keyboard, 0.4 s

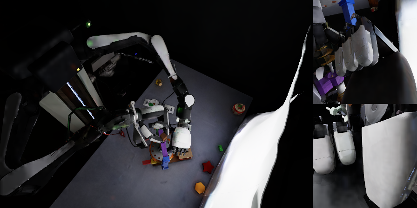R 27 668 226, 47 70 -54, -76 1 -65, 20, tips 9 93 77, 10 47 82, 20 75 15, 38 74 5, 55 71 -2. L 29 808 225, -83 51 -20, 22 -2 -98, 14, tips 23 -90 73, 22 -49 74, 18 -72 14, 37 -71 3, 52 -70 -7. Camera 951, 0 87 49, 100 0 0

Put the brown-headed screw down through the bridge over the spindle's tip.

R> f1 x20 L> x14
